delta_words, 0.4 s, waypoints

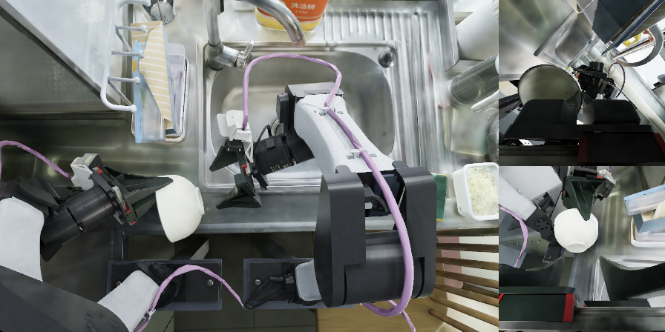R -30 589 45, -92 27 -30, -18 39 90, 76. L -122 569 47, 74 42 53, -9 -72 68, 6. Camera 698, 5 99 13, 100 -5 0

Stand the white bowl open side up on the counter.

R right 72 down 12 away 5 cw 13 tipright 9 open 5 L right 14 down 15 near 19 tipaway 4 cw 13 tipleft 14 close 6
